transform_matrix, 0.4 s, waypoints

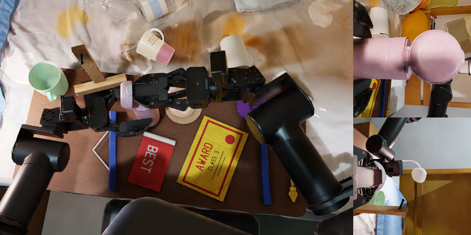R 381 135 292, -13 98 -12, 99 13 -1, 0. L 385 119 171, 28 -96 -3, -96 -28 -1, 65. Camera 164 24 925, 26 3 -97, 10 -99 0
right matrix: -0.006 0.992 -0.128 0.381 0.116 0.128 0.985 0.135 0.993 -0.009 -0.116 0.292; gripper: 0.000
left matrix: 0.002 -0.961 0.276 0.385 -0.027 -0.276 -0.961 0.119 1.000 -0.005 -0.027 0.171; gripper: 0.065

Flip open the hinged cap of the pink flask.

right matrix: -0.008 0.991 -0.134 0.377 0.112 0.134 0.985 0.149 0.994 -0.008 -0.112 0.297
left matrix: 0.016 -0.961 0.276 0.383 -0.036 -0.277 -0.960 0.119 0.999 0.006 -0.039 0.166; gripper: 0.023
